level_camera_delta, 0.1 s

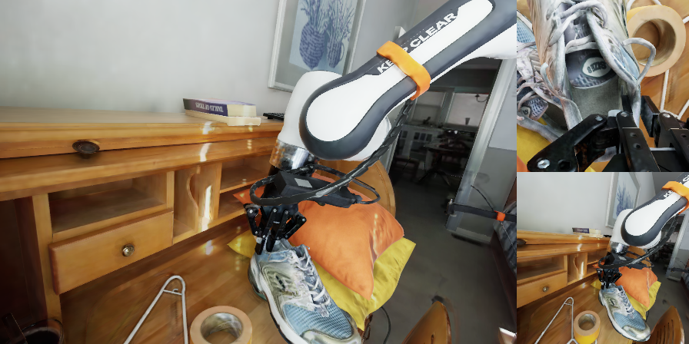R 42 281 445, -18 98 -6, -93 -19 -31, 13. Camera 472, 3 27 96, 99 -11 0

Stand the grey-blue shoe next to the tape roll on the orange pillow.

R501480500499498499487
